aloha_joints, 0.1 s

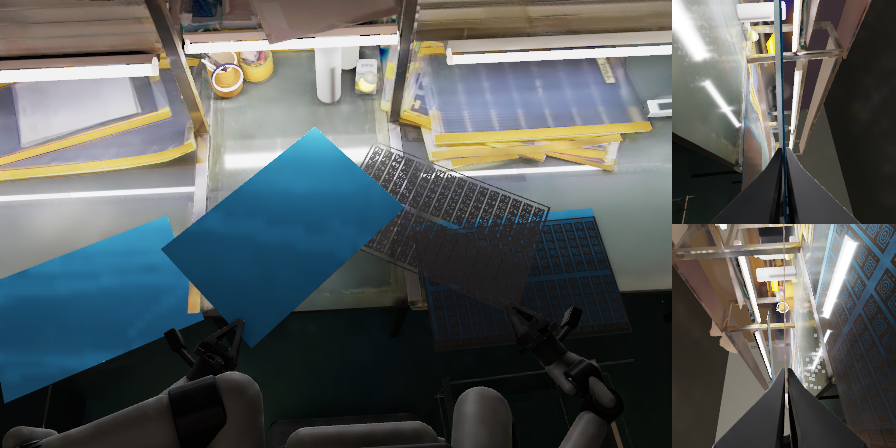R joints 40 27 50 -108 123 72 -8, 310 -345 95, 85 52 -4, -5 2 -100, 2. L joints -13 100 -76 -127 129 -12 -66, 289 213 144, 82 -57 6, -8 -1 100, 3. Camera -15 34 1224, 43 -2 -90, -5 -100 0
[-0.235, 1.747, -1.330, -2.217, 2.245, -0.214, -1.159, 0.04, 0.697, 0.474, 0.881, -1.890, 2.146, 1.261, -0.145, 0.02]

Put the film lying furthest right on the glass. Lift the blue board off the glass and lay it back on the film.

[-0.246, 1.746, -1.325, -2.218, 2.238, -0.216, -1.178, 0.00, 0.716, 0.429, 0.764, -2.039, 2.193, 1.193, -0.007, 0.00]
